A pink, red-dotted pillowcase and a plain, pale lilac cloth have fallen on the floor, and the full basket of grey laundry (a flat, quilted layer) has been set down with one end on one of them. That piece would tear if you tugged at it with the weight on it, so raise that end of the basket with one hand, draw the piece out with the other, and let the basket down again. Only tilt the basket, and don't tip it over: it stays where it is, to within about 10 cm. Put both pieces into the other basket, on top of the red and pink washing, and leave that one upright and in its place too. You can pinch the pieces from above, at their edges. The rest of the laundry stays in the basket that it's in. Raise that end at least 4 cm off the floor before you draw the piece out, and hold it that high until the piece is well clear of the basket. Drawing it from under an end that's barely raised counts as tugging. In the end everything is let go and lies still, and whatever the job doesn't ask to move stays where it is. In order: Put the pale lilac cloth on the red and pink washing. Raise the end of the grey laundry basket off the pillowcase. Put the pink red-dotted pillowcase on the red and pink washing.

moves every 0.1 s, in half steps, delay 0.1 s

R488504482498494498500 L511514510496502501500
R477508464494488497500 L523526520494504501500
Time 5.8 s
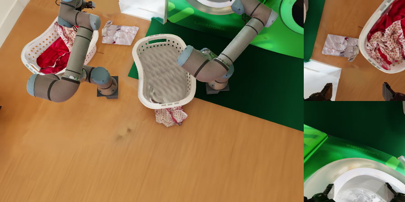C573 R629777498500588548400502497087 L389781487497588547400499494088

R449518422489476494500 L549558539485508504500
R426526386485466492500 L573586557479510505500
R405534351480456487500 L596612575475514508500
R388540328478448485500 L613632585470516510500
R377544314476444482500 L624644591470518512500
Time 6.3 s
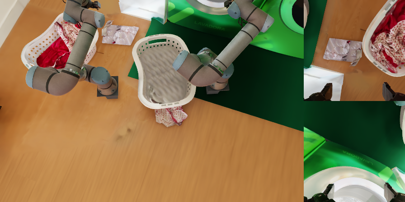C573 R621779486498590543401505484087 L397790493497592540400497498088

R372548308474442482500 L630650594468518513500
R368550307474442482500 L632654594470518514500
R367550305472442482500 L632656592469518516500
R367550305474442482500 L632656592471518516500
R369548305476440484500 L632658590471518516500
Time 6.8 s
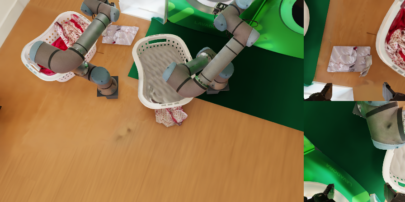C573 R602786457496595530411510455087 L416812507493597525401491509088

R386542322482446487500 L630662590473518516500
R402536340485452490500 L631664588473518516500
R423528365491460495500 L627668585473518516500
R440522386494466497500 L623672583473518516500
R451518404496472499500 L614680577469518518500
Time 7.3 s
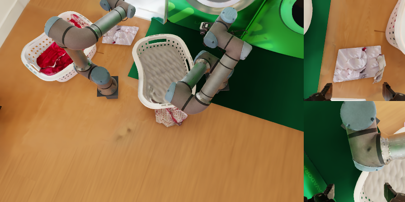C573 R585792432496598519427510432087 L435837521487598511403485519088

R460516415498474502500 L607686572467518517500
R463514424498478502500 L581690554461518521500
R466514428498480502500 L555692538454516522500
R465512432500480502500 L527666520457512520500
R465512434500480502500 L507640507461510517500
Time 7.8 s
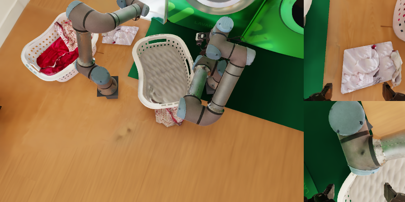C573 R579794419493598517436508423087 L449864530477597495407480531088

R463510434502480502500 L500596502472506512500
R463512434502480502500 L496560499483504508500
R461512432502480500500 L496532499489502504500
R458514427502480500500 L498516500
R453516420502478500500 L498508502
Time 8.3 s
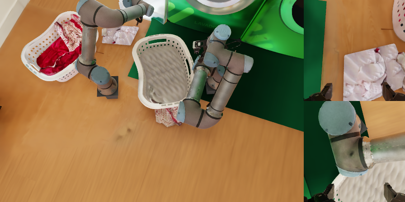C573 R574796409490598516445508417087 L449878531471594482410479537088

R448518414502476502500
R436524400501470504500
R426528386499466506500
R408538365497458508500
R395544347495452507500
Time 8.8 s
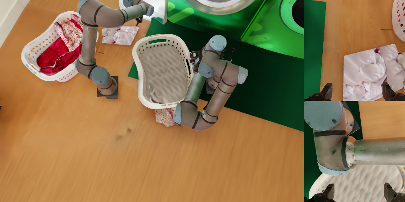C573 R565799396487598515457508410087 L449879531470594481410479538088

R383556331493446509500
R374564322490442511500
R370578321490438511500
R368592323490436511500
R377616349493438509500
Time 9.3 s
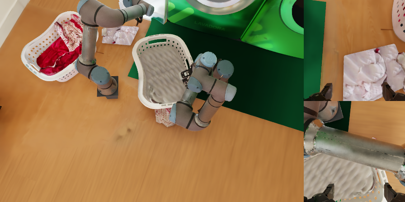C573 R548808371479598506483502401087 L449879531470594481410479538088

R387636370495440507500
R412632410497450504500
R436622442500460502500
R460588468502474502500
R476558484502484502500
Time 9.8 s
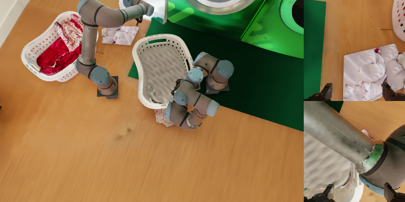C573 R533825353476597497511499401087 L449879531470594481410479538088

R500500500500500500500
hold
R500500500
R500498500
R500498500
R500496498
R500494498
R500492498
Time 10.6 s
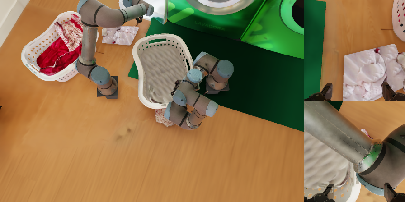C573 R533825352476597496513499401087 L449879531470594481410479538088

R500490498
R500490500
R502490500
R502492500
R502494500
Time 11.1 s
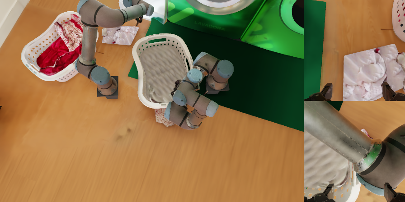C573 R533824352476597496513499401087 L449879531470594481410479538088

R500496500
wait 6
R506490513500504500500
R510480526500508500500
R522460554502518498500
R533442580503526496500
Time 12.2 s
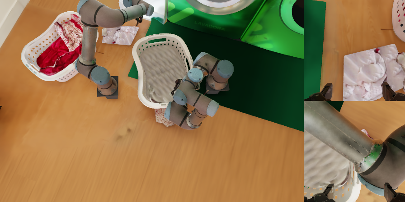C573 R534823353476597497512499401087 L449879531470594481410479538088

R547424610503536496500
R557410634505544497500
R567402651505548497500
R573400662507552497500
R580402669507554497500
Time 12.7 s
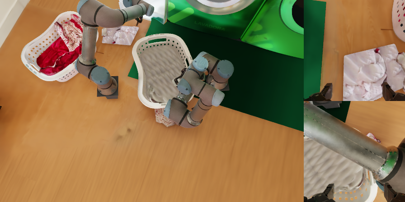C573 R541811370477597503493501400087 L449879531470594481410479538088

R584404672507554497500
R588408672506554499500
R592412673506554499500
R596418674508554501500
R600422676508554501500
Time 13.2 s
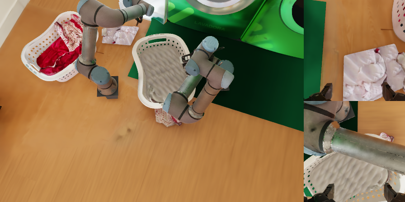C573 R553797395481597512466505406087 L449879531470594481410479538088

R602428676508554503500
R606432675508554503500
R608438675508556503500
R612442674509556505500
R616448675509556505500
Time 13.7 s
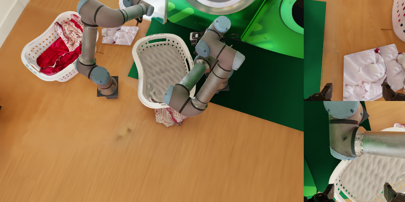C573 R567786419484597520444508418087 L449879531470594481410479538088

R618452675511554506500
R620458673511554508500
R622464673511554508500
R627470672511556510500
R629474670511556510500
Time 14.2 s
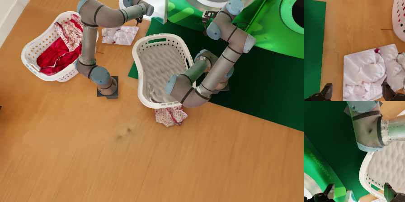C573 R586778447489595530421510440087 L449879531470594481410479538088

R631482669513556510500
R633486667513556510500
R627492656513552510500
R621496643512548512500
R600500616511540510500
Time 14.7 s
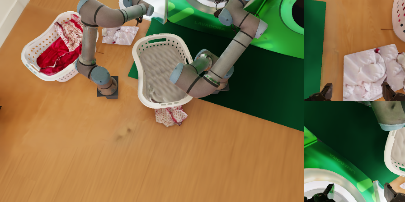C573 R605775472494592539407508465087 L449879531470594481410479538088

R581502593509532509500
R556504561505522505500
R535504537503514505500
R519504519502508502500
R509502509
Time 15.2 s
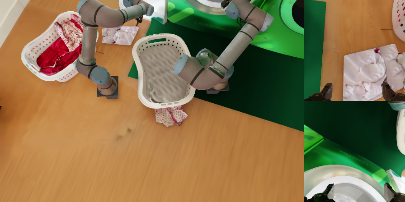C573 R617774486497590543402506480087 L449879531470594481410479538088

R503502505
hold
hold
hold
hold
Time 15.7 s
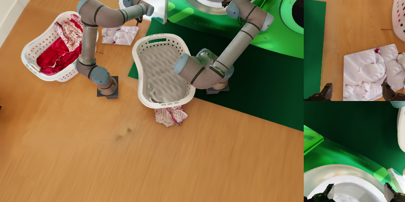C573 R618775487497590544402505482087 L449879531470594481410479538088

hold
R485508506498496500500 L502518500500500500472
R470514512496492501500 L506536501500500500472
R426530522493480503500 L510574503498500500472
R386546530491470505500 L514610502
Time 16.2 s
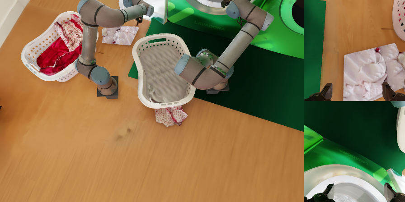C573 R616776487496590543402505480087 L449880531470594481410479538082

R345558524489462506500 L514640500496500499485
R316568518487454506500 L512660498
R298572499487452504500 L501672492
R288572481488450502500 L492676487
R285572461488450500500 L483658481
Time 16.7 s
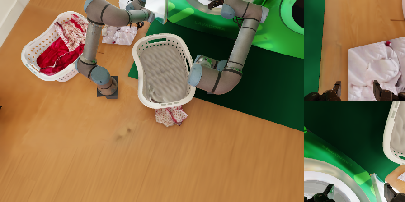C573 R593784490486592536408501461087 L451901532471594480410480538060

R286572443488450498500 L477638478
R291570421490450499500 L475610478
R297568406490450497500 L475586480
R306566387492450497500 L480558485498500500460
R315566372492450497500 L485536490498500500460
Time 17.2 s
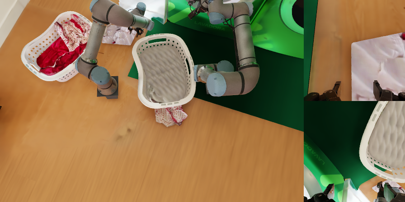C573 R562795482478594526421498439087 L448920529471593480410480538060

R327564358495452495500 L491520495498500500460
R337564345495452495500 L495512495
R353562331497454495500 L496506497498500500460
R364560321497454495500 L499506496498500500468
R380560309497454495500 L501500494498500502476
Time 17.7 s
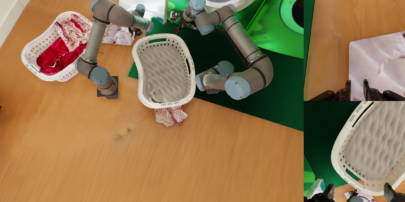C573 R536804461475595517439497421087 L447923529471594480410480538023

R393558303497454495500 L501500494498500502480
R411558293499454496500 L505476493500500500485
R424556287499454496500 L511452492503500496491
R441554281501454496500 L515412492505500493491
R456554277501454496500 L519378493510498487491
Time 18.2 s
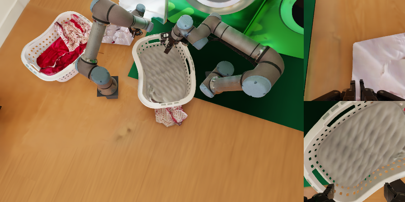C573 R520813431474596509459497409087 L448921528471594479410481538010

R474552276501454496500 L517346494512498484491
R488552274501454496500 L515322496515498480491
R509550273501454496500 L508308497518498476491
R523550273500454498500 L502298500518498476491
R543548276502454498500 L489294504518498476491
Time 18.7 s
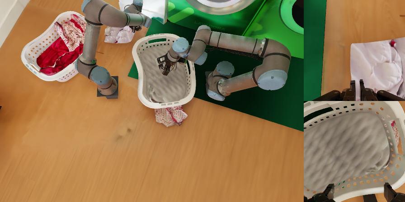C573 R515821397474597503482498402087 L450899527480597485408486537010

R558548280502454498500 L481294507518498476491
R573544292502454498500 L462298513518498476491
R583542302502456498500 L445304518518498476491
R578534338502462500500 L411326529515498480491
R570528369502470500500 L383348540513498482491
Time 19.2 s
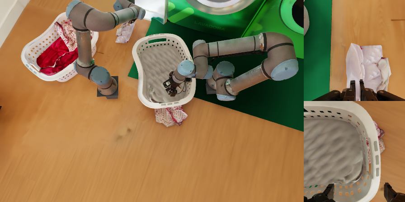C573 R524828365475597498506499400087 L446869529492599494406494535010

R551518414502480500500 L364382547510498485491
R532512448500488500500 L353408553508498489491
R518506472500494500500 L368438545505498493491
R508502487 L387456540505498495491
R503500494 L423472527
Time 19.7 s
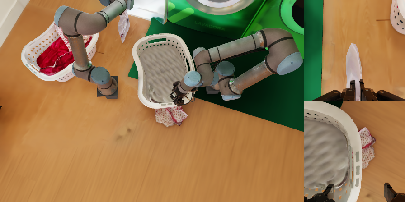C573 R531831352475597496516500401087 L427853536499600499406499534010

L453482517
L475488508
L487492504
L496494501
L500494500
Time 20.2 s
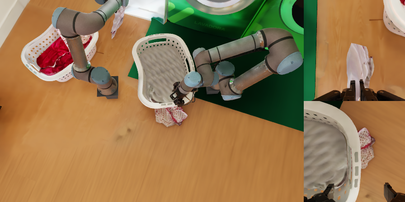C573 R531831351475597496517500401087 L419851539500600500406500533010

L504496499
L504498499
L504500499
L504502499
L504502499
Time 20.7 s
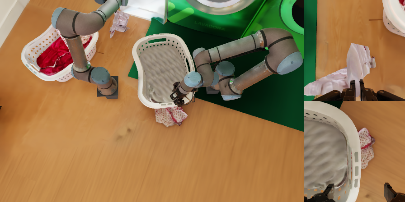C573 R531831351475597496517500401087 L419850539500600500406500533010

hold
hold
hold
hold
hold
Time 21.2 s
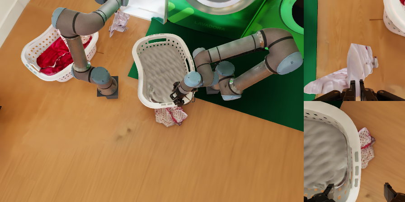C573 R531831351475597496517500401087 L420850539500600500406500533010

hold
hold
hold
hold
hold
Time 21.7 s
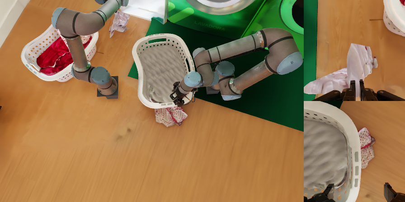C573 R531831351475597496517500401087 L420850538500600500406500533010

hold
hold
hold
hold
hold
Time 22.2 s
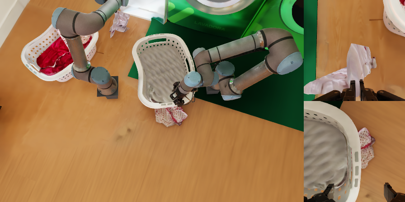C573 R531831351475597496517500401087 L419850539500600500406500533010

hold
hold
hold
hold
hold
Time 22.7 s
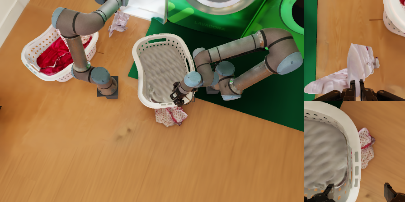C573 R531831351475597496517500401087 L419850539500600500406500533010

hold
hold
hold
hold
hold
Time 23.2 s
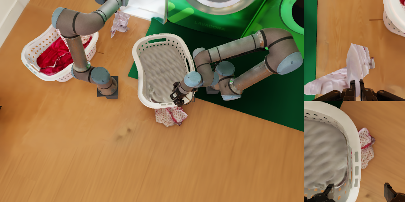C573 R531831351475597496517500401087 L419850539500600500406500533010

hold
hold
hold
hold
hold
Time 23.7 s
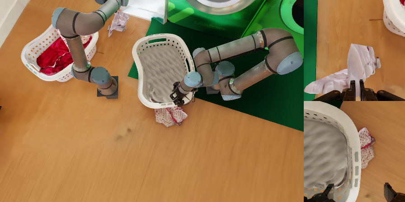C573 R531831351475597496517500401087 L419850539500600500406500533010

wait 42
L502498500500502500491
L504496499500504500491
L508486497500512500491
L515476496498518500491
L523460495500530500491
L529448494500538500491
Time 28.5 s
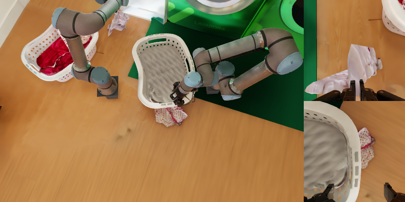C573 R531831351475597496517500401087 L420849538500600500407500537010

L535430493500550500491
L540416492500560500491
L539400494500572502491
L537386495500580502491
L528376502502588502491
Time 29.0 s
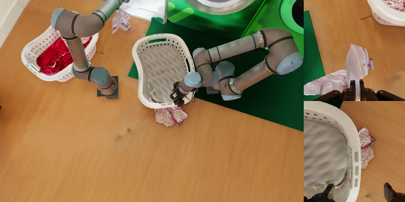C573 R531831351475597496517500401087 L425840537500600499418500557010

L519370509502590502491
L499364518504592503491
L484362524504592503491
L461362533506590503491
L440362538506586503491
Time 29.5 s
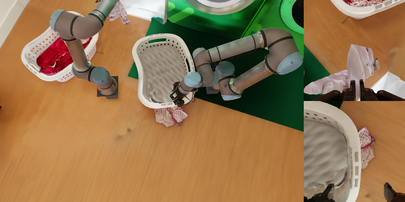C573 R531831351475597496517500401087 L428820539499600501456499590010

L413364540506584503491
L393368541506580503491
L368378535506578503491
L350386531505574505491
L329398520503572505491
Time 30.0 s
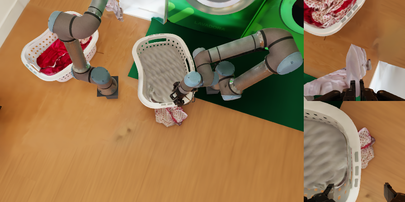C573 R531831351475597496517500401087 L415800545499600504499496600010

L315406509501568504491
L305424494499566504491
L299438479495564503491
L302460457493560503491
L304478441492556501491
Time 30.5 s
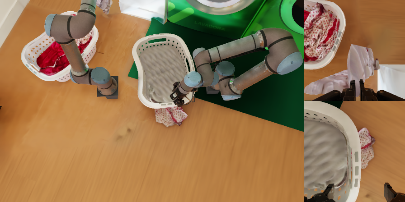C573 R531831351475597496517500401087 L391787546498600506531495595010

L312502418492550501491
L318520401492544499491
L329538380492536499491
L340554366492530497491
L348568351494520497491
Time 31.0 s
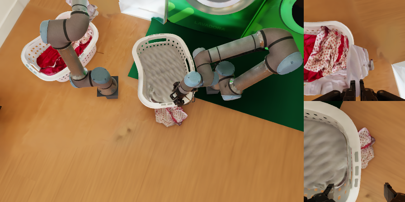C573 R531831351475597496517500401087 L360787534499600502557499582010

L355580342496514497491
L359586332498508500491
L361590328
L362592326
L362594324
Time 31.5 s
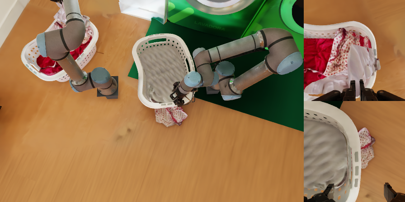C573 R531831351475597496517500401087 L338798511500600500563500578010

L362596324
L364596325
L366600327
L367604329
L373614334
